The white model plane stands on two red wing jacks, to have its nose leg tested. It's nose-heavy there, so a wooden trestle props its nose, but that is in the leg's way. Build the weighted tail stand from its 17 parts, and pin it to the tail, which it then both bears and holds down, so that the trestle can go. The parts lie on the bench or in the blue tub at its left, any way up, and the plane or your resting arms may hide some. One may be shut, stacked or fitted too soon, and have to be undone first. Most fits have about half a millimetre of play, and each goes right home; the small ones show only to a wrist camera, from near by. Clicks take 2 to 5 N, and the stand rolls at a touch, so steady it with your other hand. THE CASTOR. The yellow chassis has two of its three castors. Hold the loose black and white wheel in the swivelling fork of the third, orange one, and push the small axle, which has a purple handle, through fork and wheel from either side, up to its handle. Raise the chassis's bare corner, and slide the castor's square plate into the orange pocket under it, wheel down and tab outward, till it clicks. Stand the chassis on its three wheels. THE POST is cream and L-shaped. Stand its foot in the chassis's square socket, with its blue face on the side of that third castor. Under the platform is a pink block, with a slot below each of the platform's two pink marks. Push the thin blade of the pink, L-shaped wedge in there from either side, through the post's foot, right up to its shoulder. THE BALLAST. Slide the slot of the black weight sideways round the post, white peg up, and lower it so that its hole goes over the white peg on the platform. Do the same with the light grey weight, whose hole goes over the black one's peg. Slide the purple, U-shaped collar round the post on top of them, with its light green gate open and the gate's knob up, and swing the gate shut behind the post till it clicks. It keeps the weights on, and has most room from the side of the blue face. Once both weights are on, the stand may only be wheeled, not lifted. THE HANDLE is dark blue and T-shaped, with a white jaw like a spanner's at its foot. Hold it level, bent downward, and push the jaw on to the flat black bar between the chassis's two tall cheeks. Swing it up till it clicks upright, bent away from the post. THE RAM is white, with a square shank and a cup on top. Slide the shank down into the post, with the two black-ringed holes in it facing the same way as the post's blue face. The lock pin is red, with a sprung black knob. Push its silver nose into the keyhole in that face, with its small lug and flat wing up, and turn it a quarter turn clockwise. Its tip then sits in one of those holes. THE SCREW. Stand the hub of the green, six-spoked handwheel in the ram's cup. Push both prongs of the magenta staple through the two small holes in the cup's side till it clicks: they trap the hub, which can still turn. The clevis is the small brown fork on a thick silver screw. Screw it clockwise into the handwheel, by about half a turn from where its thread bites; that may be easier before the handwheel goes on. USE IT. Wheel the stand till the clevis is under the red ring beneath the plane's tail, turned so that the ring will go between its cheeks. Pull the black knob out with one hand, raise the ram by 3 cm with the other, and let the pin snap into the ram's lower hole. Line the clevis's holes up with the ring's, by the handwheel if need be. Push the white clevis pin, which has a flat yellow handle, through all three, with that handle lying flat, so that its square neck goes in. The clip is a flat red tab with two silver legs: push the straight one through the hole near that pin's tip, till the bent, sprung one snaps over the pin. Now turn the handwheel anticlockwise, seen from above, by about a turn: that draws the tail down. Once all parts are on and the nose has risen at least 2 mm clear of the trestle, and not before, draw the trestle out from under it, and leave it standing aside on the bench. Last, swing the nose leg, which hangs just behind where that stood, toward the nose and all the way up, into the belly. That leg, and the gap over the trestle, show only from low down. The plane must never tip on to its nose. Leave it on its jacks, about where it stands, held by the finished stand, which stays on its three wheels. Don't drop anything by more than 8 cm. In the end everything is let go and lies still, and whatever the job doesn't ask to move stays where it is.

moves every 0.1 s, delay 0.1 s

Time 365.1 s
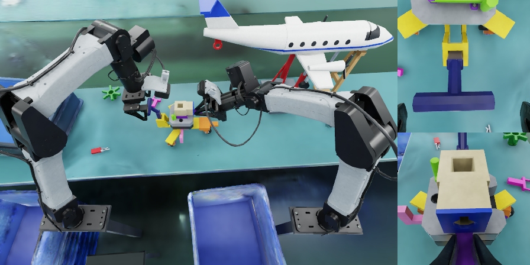C560 R497647354413550500500500600014 L457636353513599496502496400096

L477479513504492497500
L469482519504485498500
L474486515503486498500
L472489515502483499500
L469490515502481499500
